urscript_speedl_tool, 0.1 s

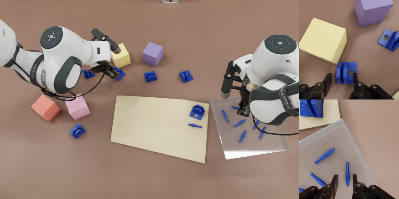R 281 851 406, 0 100 0, 34 0 94, 28. L -186 847 568, 28 92 28, 72 -1 -69, 41. Camera 876, -5 88 47, 100 5 0

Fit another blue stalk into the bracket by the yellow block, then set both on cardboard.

speedl(in_tool([-0.001, 0.001, 0.004, 0.00, 0.00, 0.00]), a=5) # right
rq_move(172) # right
speedl(in_tool([0.005, 0.000, 0.003, 0.00, 0.00, 0.00]), a=5) # left
rq_move(137) # left
